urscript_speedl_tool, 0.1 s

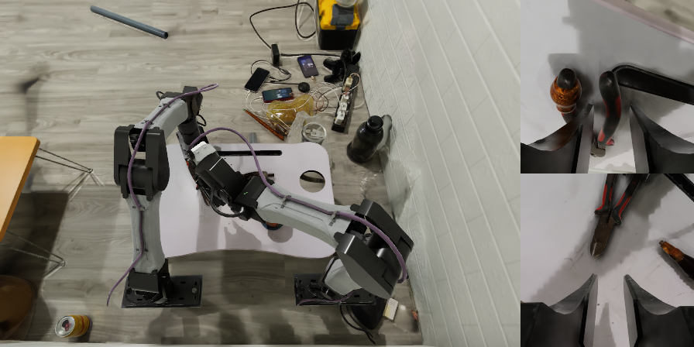R -135 734 329, -51 67 54, 73 0 68, 25. L -212 851 480, -1 100 -3, 93 2 38, 34. Camera 864, -1 89 45, 100 2 0

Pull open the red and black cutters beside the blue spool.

speedl(in_tool([0.000, 0.000, 0.000, 0.00, 0.00, 0.00]), a=5) # right
rq_move(183) # right
speedl(in_tool([-0.001, 0.000, -0.029, 0.02, 0.00, 0.05]), a=5) # left
rq_move(255) # left
